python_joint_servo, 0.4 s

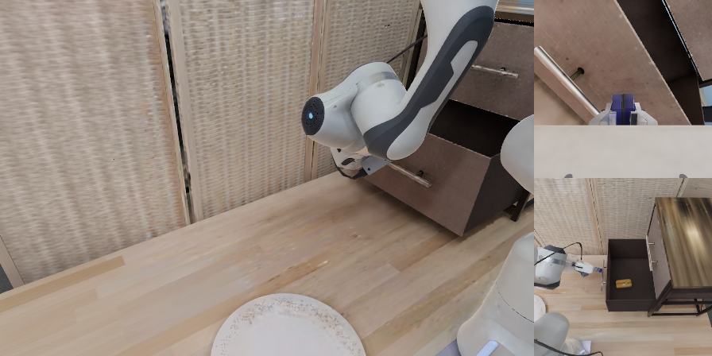R joints -109 -2 114 -151 -71 111 -41, 379 -141 202, -1 -90 -44, -57 -35 74, 0. Camera -80 513 567, 72 -46 -52, -53 -85 0
arm.servo_j([-1.911, -0.041, 1.994, -2.636, -1.245, 1.946, -0.713])
arm.gripper.move(0.000)

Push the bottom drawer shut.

arm.servo_j([-1.909, -0.102, 1.995, -2.645, -1.269, 1.987, -0.680])
